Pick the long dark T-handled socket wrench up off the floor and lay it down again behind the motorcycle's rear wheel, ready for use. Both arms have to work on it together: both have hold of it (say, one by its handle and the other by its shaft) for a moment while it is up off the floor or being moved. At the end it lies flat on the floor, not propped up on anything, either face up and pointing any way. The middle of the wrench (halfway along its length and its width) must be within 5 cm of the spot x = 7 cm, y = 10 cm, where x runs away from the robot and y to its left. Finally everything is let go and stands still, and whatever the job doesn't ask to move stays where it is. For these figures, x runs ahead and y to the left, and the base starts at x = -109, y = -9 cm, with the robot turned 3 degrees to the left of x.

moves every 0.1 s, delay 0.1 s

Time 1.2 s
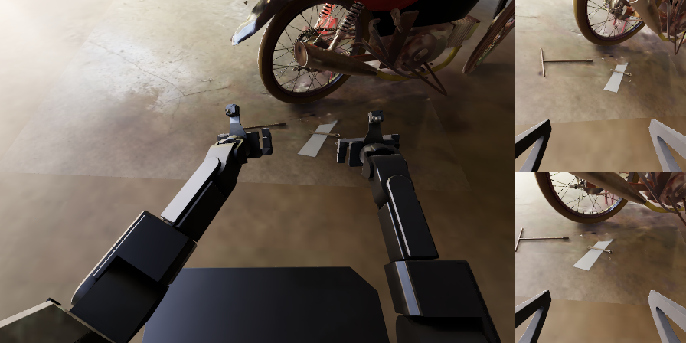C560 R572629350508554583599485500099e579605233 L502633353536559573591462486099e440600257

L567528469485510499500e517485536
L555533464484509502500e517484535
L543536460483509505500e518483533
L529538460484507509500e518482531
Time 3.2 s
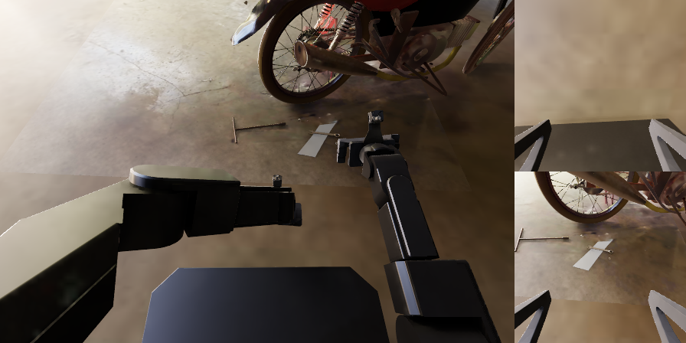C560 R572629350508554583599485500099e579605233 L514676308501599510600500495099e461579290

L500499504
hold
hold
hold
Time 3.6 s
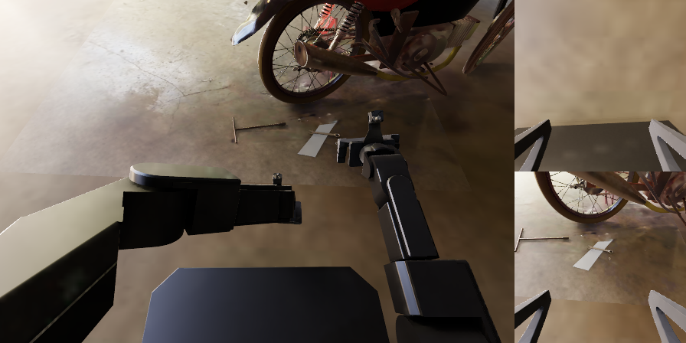C560 R572629350508554583599485500099e579605233 L514675309500599511600500495099e461578291

R500501501500500501500e500500500
R501501502501502503500e499500502
R501501505502505507500e498500503
R502502507503507510500e498500506
R503504510503508513500e497500508
R504507511503511516500e495500510
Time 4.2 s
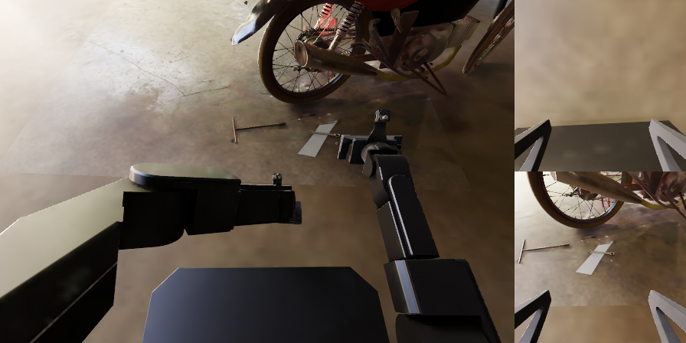C560 R574628351509552585600496492099e579604234 L514675309500599511600500495099e461578291

R505509511503514518500e494501512
R505514510502515519500e493501512
R506518508501516520500e492500513
R507523506499519521500e492500514
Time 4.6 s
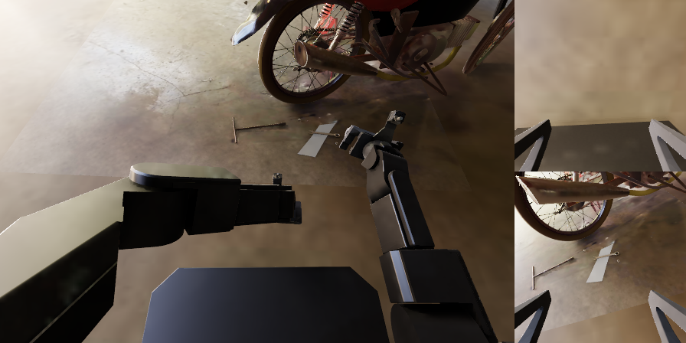C560 R578631355513550586593524472099e578604237 L514675309500599511600500495099e461578291

R506528502497520521500e491500515
R504532500495521521500e492499516
R501537495492522521500e491499516
R496540491490521520500e491499516
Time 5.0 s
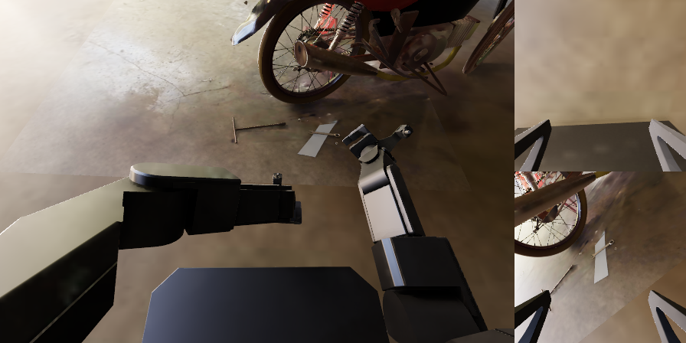C560 R582642354523559578568548444099e576604242 L514675309500599511600500495099e461578291

R489542487488520520500e491498516
R484543482486519519500e491498516
R479541479484517518500e491498515
R473538476482515518500e491498516
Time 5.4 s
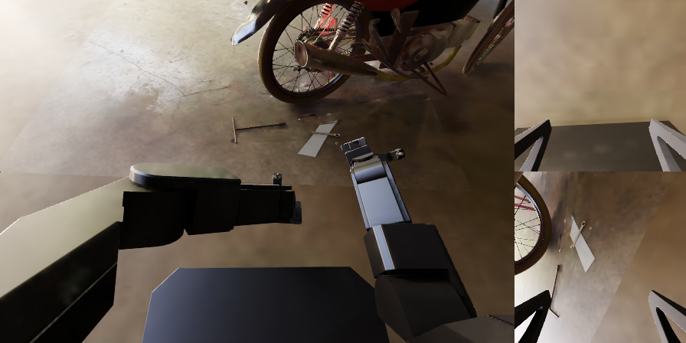C560 R580658347524578558532550420099e573603248 L514675309500599511600500495099e461578291

R468533476482513517500e491497516
R466527475482511515500e492497515
R464523474482508514500e492497514
R464518475483506513500e493497513
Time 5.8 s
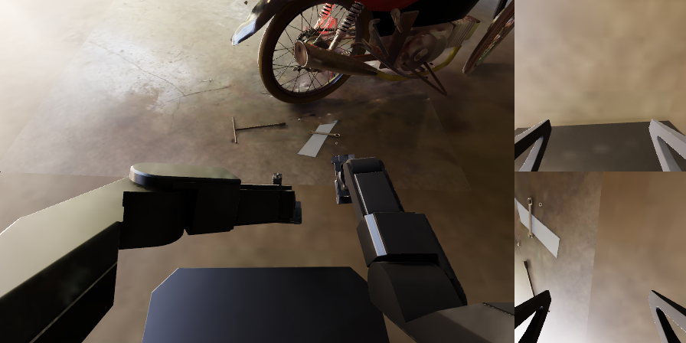C560 R568670336512594532506531405099e571602253 L514675309500599511600500495099e461578291

R464513477484505513500e493497512
R467508481486503511500e493497512
R470504484488502509500e494497510
R474502487490501508500e495498509
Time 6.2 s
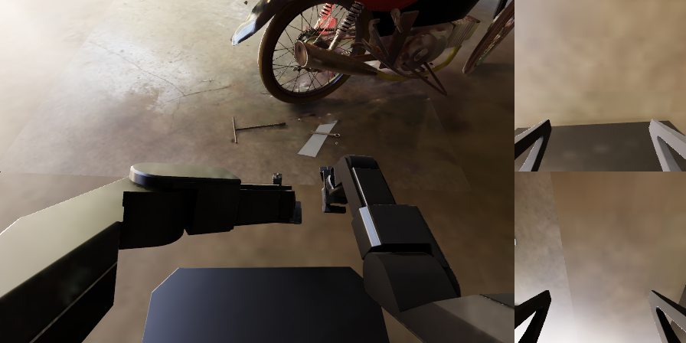C560 R556675326497599510495510401099e569601256 L514675309500599511600500495099e461578291

R481502491493500506500e495498507
R487501495496500503500e496499505
R491500499e497499504
R493500501
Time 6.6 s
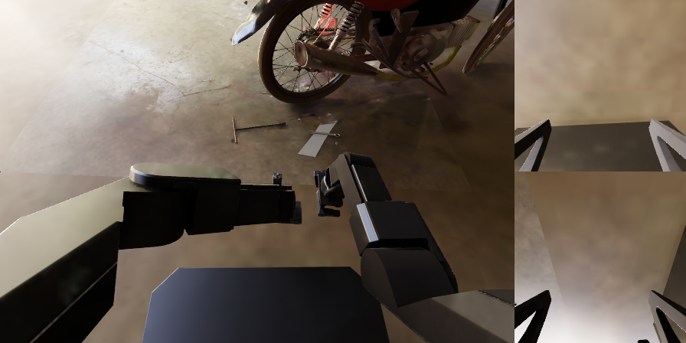C560 R551675322492600502494502400099e569601258 L514675309500599511600500495099e461578291

R494500501
R494500501
R494500501
R494500501
R494500501
R496500500
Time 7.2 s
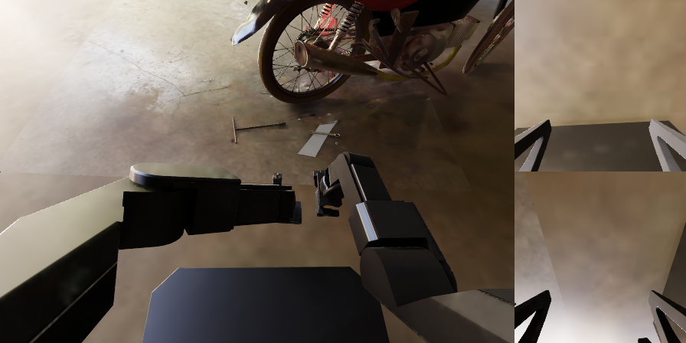C560 R550675322491600502494501400099e568601258 L514675309500599511600500495099e461578291

R498500500
hold
hold
R500507500e501507501 L500507500e500508499
R500515500e501514501 L500514500e500515499
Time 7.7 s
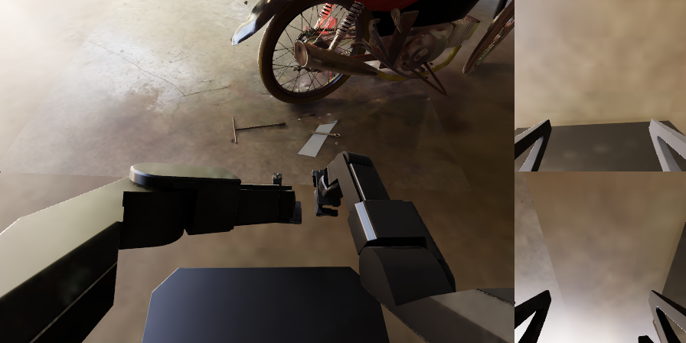C560 R549675322491600502494501400099e568601258 L514675309500599511600500495099e461578291

R501521500e501521501 L500521499e500522499
R502527500e501526501 L500527499e500527499
R502530500e501530501 L500531499e500531499
R503534500e501534500 L500535499e500535499
